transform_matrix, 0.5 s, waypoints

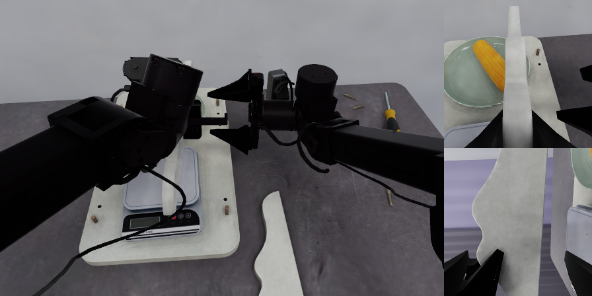R 490 -1 223, 12 99 -2, -4 -2 -100, 88. L 466 65 247, 82 -6 -56, -7 -100 0, 19. Camera 67 12 605, 66 -4 -75, -6 -100 0
right matrix: 0.993 -0.039 0.115 0.490 -0.116 -0.020 0.993 -0.001 -0.037 -0.999 -0.025 0.223; gripper: 0.088
left matrix: 0.563 -0.069 0.824 0.466 -0.036 -0.998 -0.059 0.065 0.826 0.004 -0.564 0.247; gripper: 0.019

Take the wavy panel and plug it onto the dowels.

right matrix: 0.997 -0.026 0.078 0.416 -0.081 -0.417 0.905 -0.049 0.009 -0.909 -0.418 0.204
left matrix: 0.551 -0.014 0.835 0.490 0.276 -0.941 -0.198 0.212 0.788 0.339 -0.514 0.209; gripper: 0.000
